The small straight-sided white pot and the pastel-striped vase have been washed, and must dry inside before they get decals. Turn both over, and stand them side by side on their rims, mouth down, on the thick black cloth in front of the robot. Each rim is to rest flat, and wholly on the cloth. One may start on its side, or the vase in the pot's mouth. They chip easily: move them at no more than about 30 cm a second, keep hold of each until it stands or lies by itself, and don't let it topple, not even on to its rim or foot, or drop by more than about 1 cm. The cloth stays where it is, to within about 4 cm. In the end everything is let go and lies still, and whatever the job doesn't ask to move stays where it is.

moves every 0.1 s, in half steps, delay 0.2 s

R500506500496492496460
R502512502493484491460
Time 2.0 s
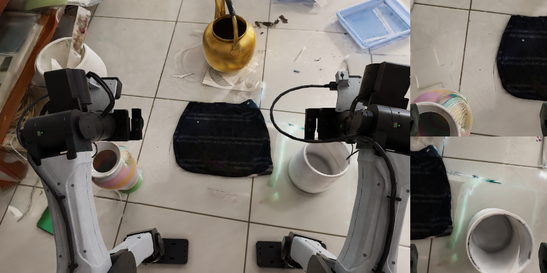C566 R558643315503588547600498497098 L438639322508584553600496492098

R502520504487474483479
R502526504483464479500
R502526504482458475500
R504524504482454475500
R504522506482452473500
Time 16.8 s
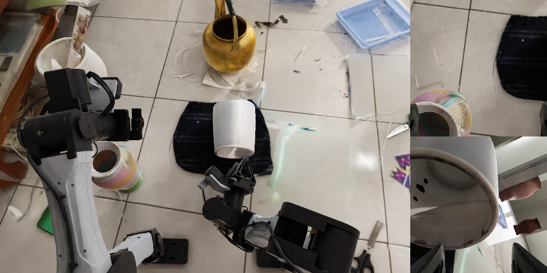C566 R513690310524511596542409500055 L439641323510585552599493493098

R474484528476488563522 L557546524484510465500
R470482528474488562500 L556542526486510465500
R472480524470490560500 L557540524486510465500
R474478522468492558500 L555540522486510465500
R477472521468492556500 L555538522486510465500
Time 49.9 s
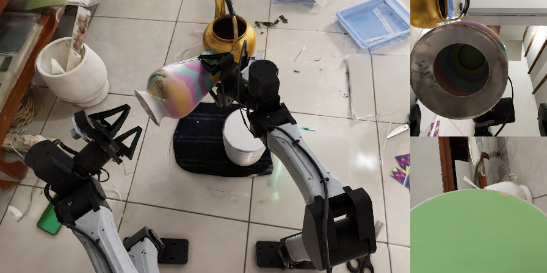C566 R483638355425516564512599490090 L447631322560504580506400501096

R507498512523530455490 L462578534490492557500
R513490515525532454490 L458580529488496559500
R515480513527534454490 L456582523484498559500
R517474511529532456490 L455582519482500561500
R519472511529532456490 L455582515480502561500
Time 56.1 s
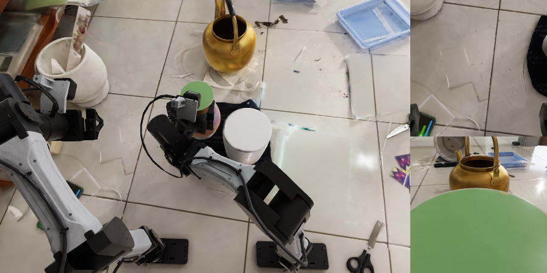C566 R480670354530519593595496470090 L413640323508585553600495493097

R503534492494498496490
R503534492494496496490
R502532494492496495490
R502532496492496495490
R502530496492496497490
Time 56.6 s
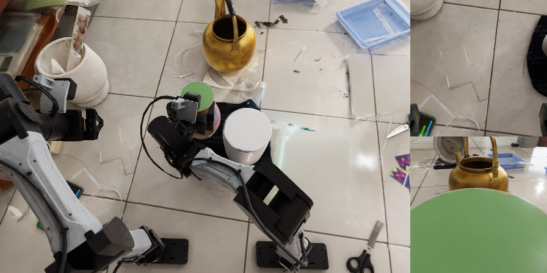C566 R480670353531518593595497469090 L413640323508585553600495493097

R502530496492496497490
R500530498492496495490
R500530498492496495490
R500530498492496495490
R500510500496498498490
R500490500500500500490
R500490500500500500514
R500492500500500500508
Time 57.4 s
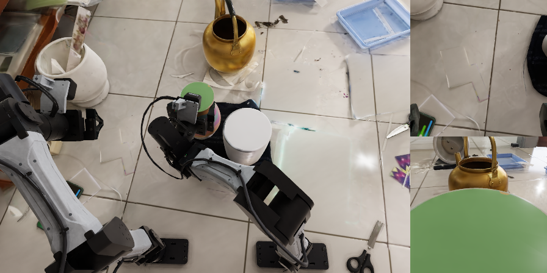C566 R480670353531518593595497469090 L413640323508585553600495493097

R500492500500500500507
R500492500
R500492500
R500492500
R497490490
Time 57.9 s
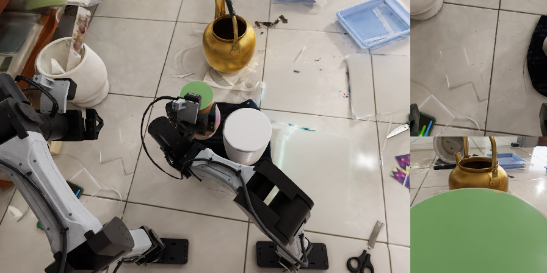C566 R480670353531518593595497469097 L413640323508585553600495493097

R493486480
R483478453
R478472432
R482472443506502504500
R484474441507502509500
R484478435504504506500
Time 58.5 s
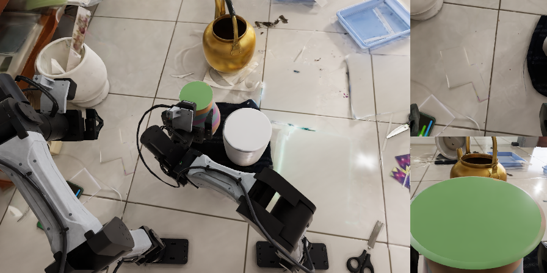C566 R476669344530519594595494471097 L413640323508585553600495493097

R479474426505502508500
R471446430511504517500
R472422436515504523500
R475400454518506529500
R478396468516506531500
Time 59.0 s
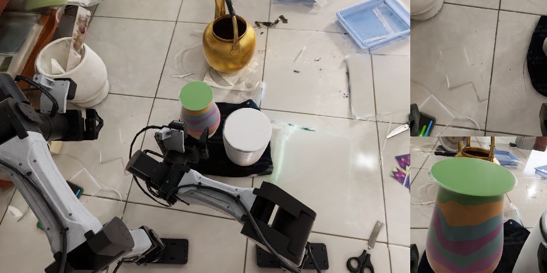C566 R474665327531520593594483472097 L413640323508584553600495493097

R485422487514506529500
R486458497514504525500
R490488501507502514500
R494494500504500506500
R492496499
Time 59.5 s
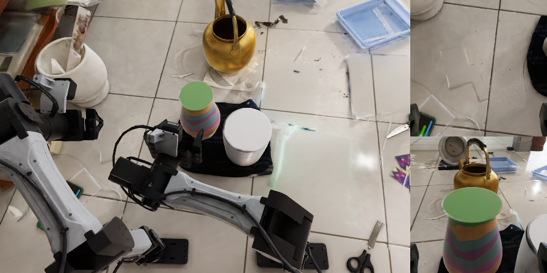C566 R472654324532518593595495469097 L413640323508584553600495493097

R494496500
R494496502
R496496502
R498496500
hold
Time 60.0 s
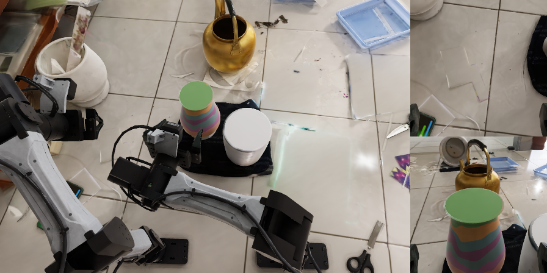C566 R471654324531518593595498469097 L413640323508584553600495493097

hold
hold
hold
hold
hold
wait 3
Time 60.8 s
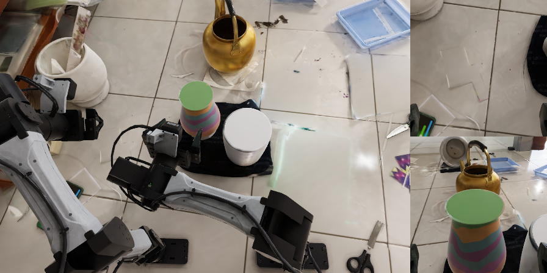C566 R471653324531518593595498469097 L413640323508584553600495493097

hold
hold
hold
hold
hold
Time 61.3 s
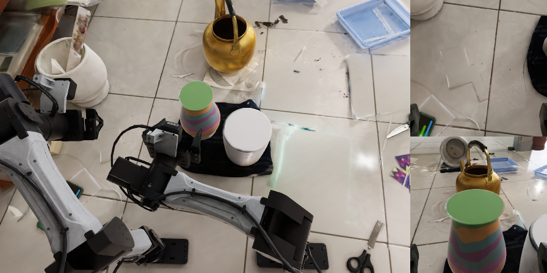C566 R471653324531518593595498469097 L413640323508584553600495493097

hold
hold
hold
hold
hold
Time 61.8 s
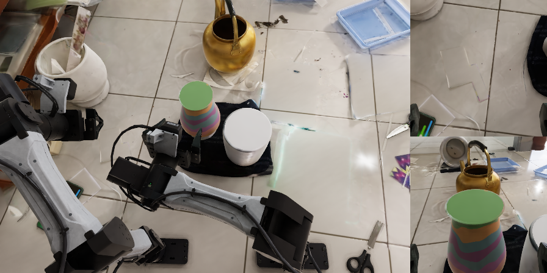C566 R471653324531518593595498469097 L413640323508584553600495493097

done
